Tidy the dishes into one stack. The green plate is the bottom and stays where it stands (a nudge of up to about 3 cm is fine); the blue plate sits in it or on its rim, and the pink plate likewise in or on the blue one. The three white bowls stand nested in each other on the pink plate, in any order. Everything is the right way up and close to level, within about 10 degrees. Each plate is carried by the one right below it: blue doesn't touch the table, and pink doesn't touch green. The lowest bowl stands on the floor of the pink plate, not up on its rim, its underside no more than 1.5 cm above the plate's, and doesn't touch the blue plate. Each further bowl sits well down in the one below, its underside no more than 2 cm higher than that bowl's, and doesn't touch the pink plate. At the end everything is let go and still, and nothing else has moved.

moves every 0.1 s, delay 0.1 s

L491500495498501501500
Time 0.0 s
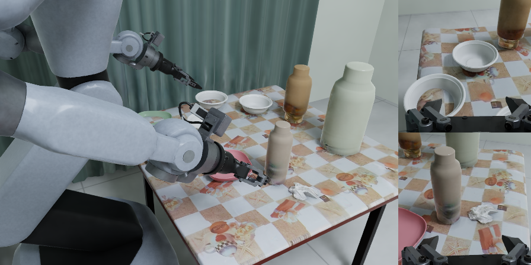C530 R537622409561560552567497426090e425530329 L501620544578558526533497406090e356565499

L481500489496502503500
L466500482492504506489
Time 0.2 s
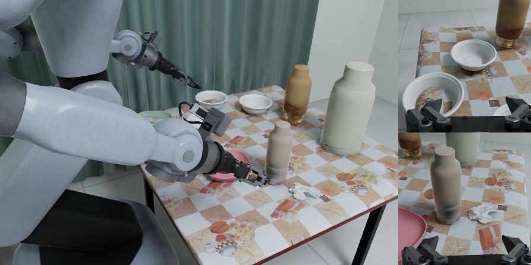C530 R537622409561560552567497426090e425530329 L500619543578558525533496406090e355565499

L457499477490506507489e464468517
L450498476490506507483e459460522
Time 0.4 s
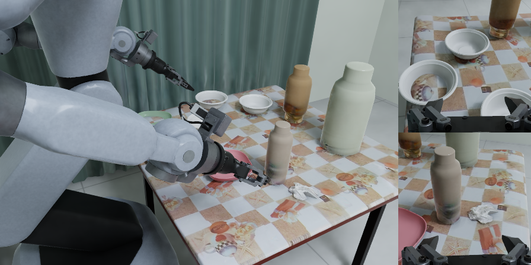C530 R537622409561560552567497426090e425530329 L492620538575563517530490405084e349559500

L448499474490507508489
L447499472489507508485
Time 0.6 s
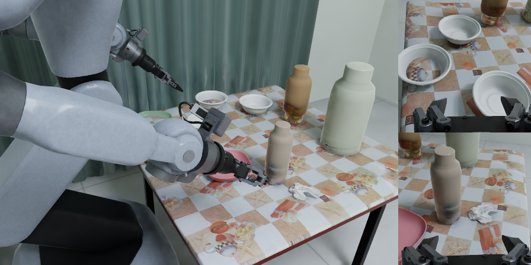C530 R537622409561560552567497426090e425530329 L482620533573568509526484405075e341552505

L448498475489507508490
L447499474489507508485e471448526
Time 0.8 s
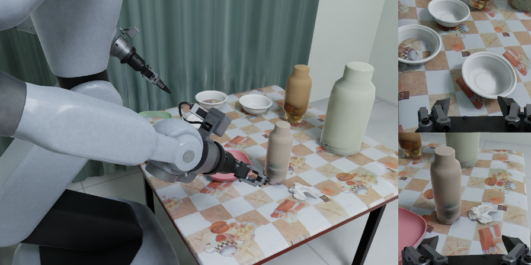C530 R537622409561560552567497426090e425530329 L471619527569572499522477405066e334543507

L447499475489506508490e475444532
L447500474489507509486
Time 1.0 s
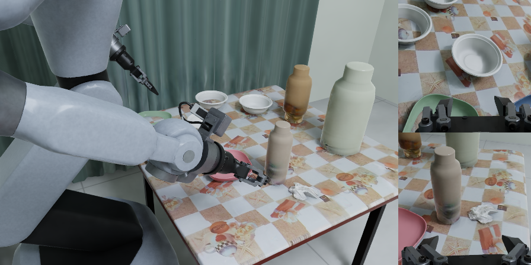C530 R537622409561560552567497426090e425530329 L461619521565575489519470407058e329533511

L449499473489507508490
L458500480492505507489e492456524
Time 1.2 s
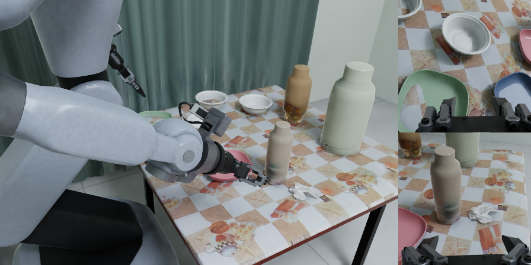C530 R537622409561560552567497426090e425530329 L451619516560577480516463408050e325523516

L467500484494504505494e497461528
L482500491497503503500
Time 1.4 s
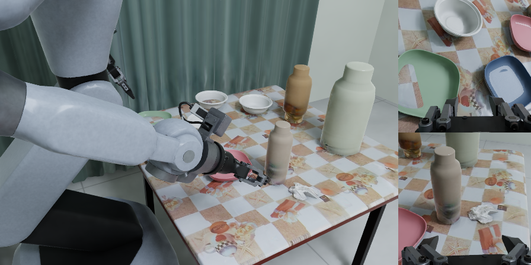C530 R537622409561560552567497426090e425530329 L443619512556578474515459410043e323515519

L493501497
hold
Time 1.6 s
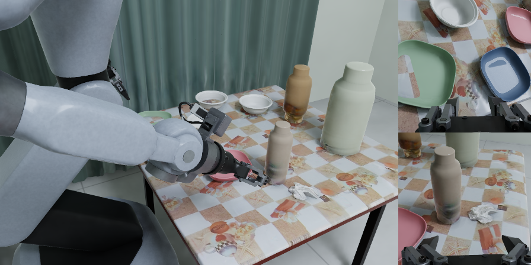C530 R537622409561560552567497426090e425530329 L440619510555579472515458411042e323511522

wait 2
L505506492498496503500
L510512484497491505500
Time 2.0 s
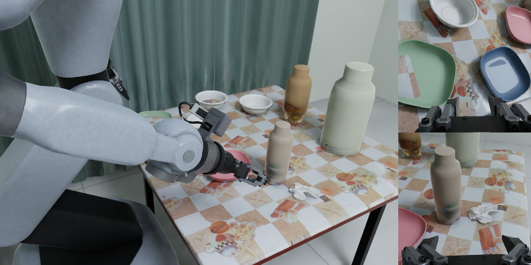C530 R537622409561560552567497426090e425530329 L440620510554580472516458411042e323512522

L520518470495486507500e509540487
L526524462493482509500e515554478
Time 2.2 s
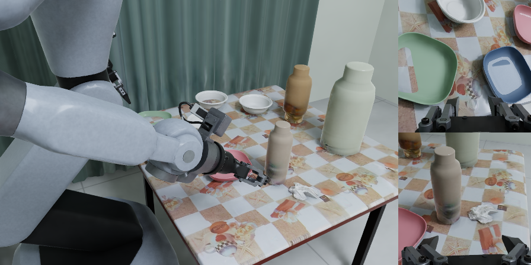C530 R537622409561560552567497426090e425530329 L442622508553581474522457412042e324516520

L528527459492482509500
L528529462492481509500
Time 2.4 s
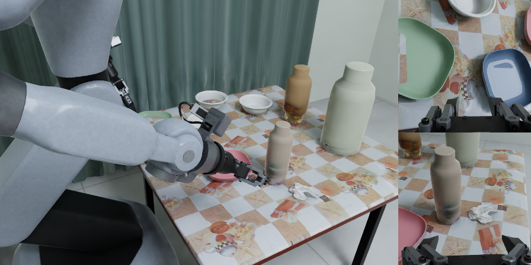C530 R537622409561560552567497426090e425530329 L446627502550584478537456418042e326526516

L527534474494483508500e529553464
L525538482494485507500e531544483
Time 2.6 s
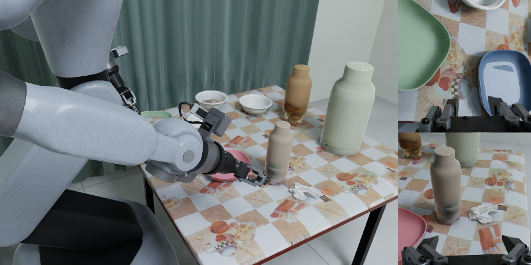C530 R537622409561560552567497426090e425530329 L452635494546587480554455429042e332541503

L519537491497493505492
L516532491499498501492
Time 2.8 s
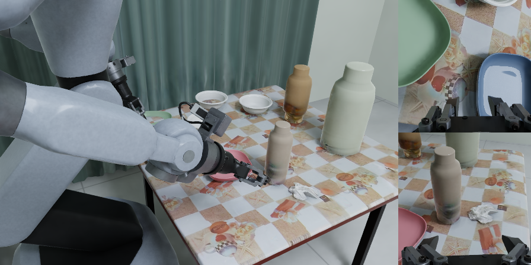C530 R537622409561560552567497426090e425530329 L457642491544588481562455435041e338549500

L510523496500500500492e513512520
L505516494e510506527
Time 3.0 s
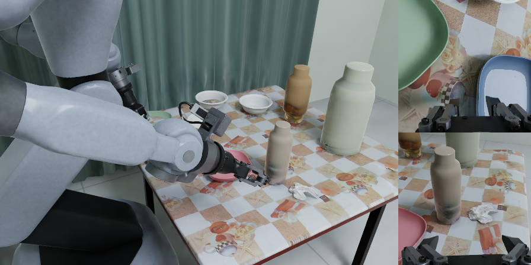C530 R537622409561560552567497426090e425530329 L460647491544588482562456436036e341553500

L502509499501501501467
L501505497500500501468
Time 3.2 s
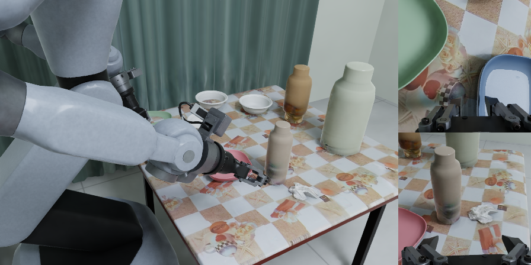C530 R537622409561560552567497426090e425530329 L461651490544588481563455436027e343554506

L501502499500500500480e502499515
Le501498516
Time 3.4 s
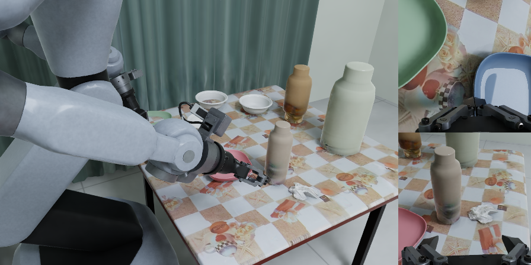C530 R537622409561560552567497426090e425530329 L461651489543588481563455436001e344555507

L498490500
L498479500
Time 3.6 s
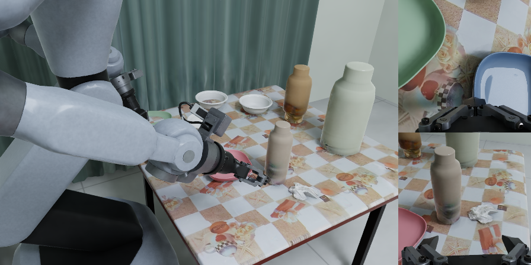C530 R537622409561560552567497426090e425530329 L461651489543588481563456436001e344554510

L501462499e495488521
L502453500e495486529
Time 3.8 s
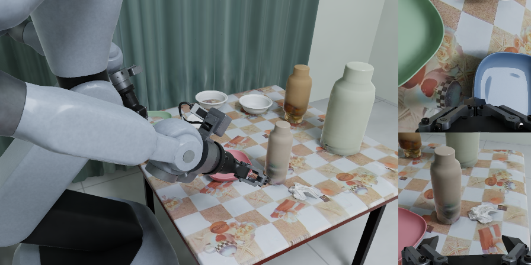C530 R537622409561560552567497426090e425530329 L460646489543589481563456436001e343553512

L503467499
L503487497
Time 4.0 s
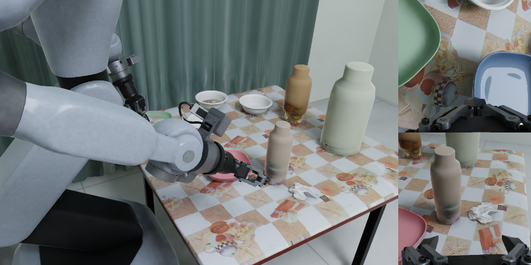C530 R537622409561560552567497426090e425530329 L461638490543588482563456436001e342551517

L499500498
hold
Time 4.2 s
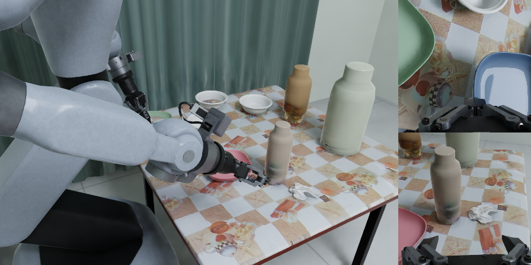C530 R537622409561560552567497426090e425530329 L461636489543588481562456436001e342550517

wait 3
L494501510500493500500
L489502520500487500500
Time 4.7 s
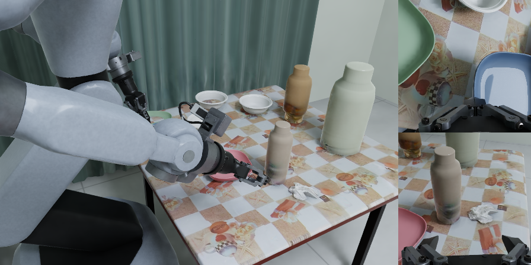C530 R537622409561560552567497426090e425530329 L461636490544588482564456437001e342549517

L482504532500481500500e480478495
L480504540499476500500e478475489
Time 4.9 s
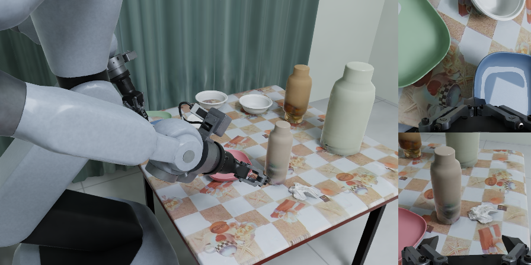C530 R537622409561560552567497426090e425530329 L458637495546588487570455445001e338546515

R494504506503504503493 L476505544500475500500
R488508513505508506493 L476505544500474500500
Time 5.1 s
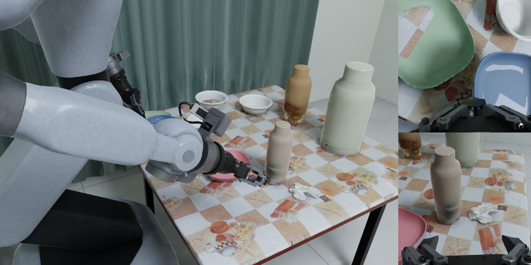C530 R536622409561560552566498425089e425531330 L454637503548588495579455458001e334542513

R479512523509512510483 L474506543499474500500
R476513528511514512487 L476506544500474500500
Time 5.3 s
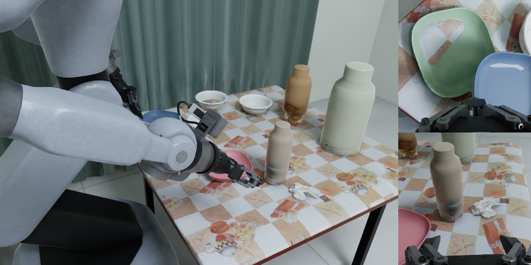C530 R533624412561561550560505420083e422533333 L450638512548588503585454474001e331538507

R474515530512515513480 L477508542500475501500
R475514530512516513486 L479509539500476500500
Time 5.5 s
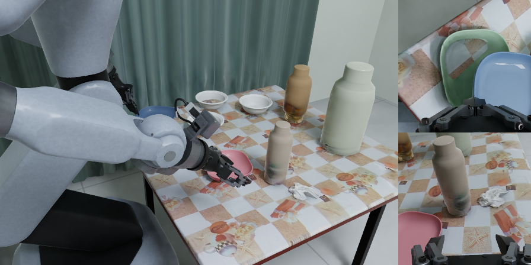C530 R528628417561563548550516415072e416537337 L445640520546588512589455490001e329536502

R474515530512516513479 L486515525500486500500e503505477
R474514530512515513486 L493520510500495500500e505509488
